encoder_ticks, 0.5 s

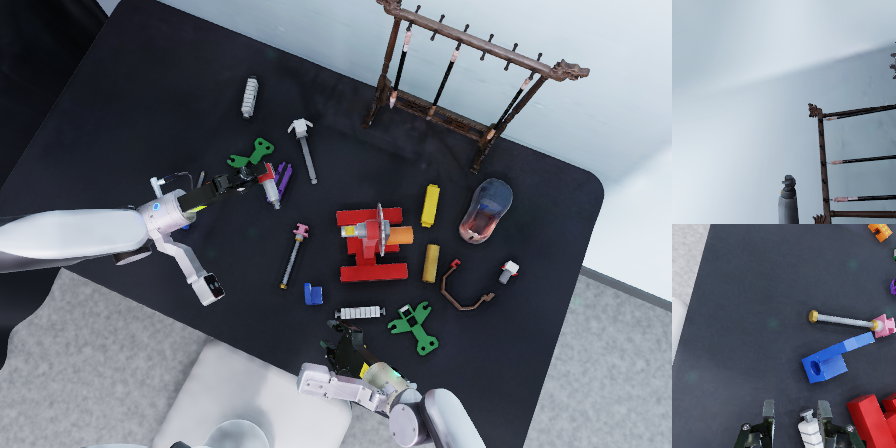R joints 58 68 -92 -113 17 2 25, 333 -81 80, 19 71 -68, 90 15 40, 34. L joints -68 63 105 -104 25 14 46, 493 126 315, 71 -64 28, 34 -4 -94, 23. Camera 321 -96 1029, 21 11 -97, 48 -88 0
2704,2820,999,761,2243,2073,2334,34,1271,2761,3238,865,2334,2208,2568,23

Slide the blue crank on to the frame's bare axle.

2520,2799,1064,650,2501,2208,1942,35,1271,2761,3238,865,2334,2208,2568,0
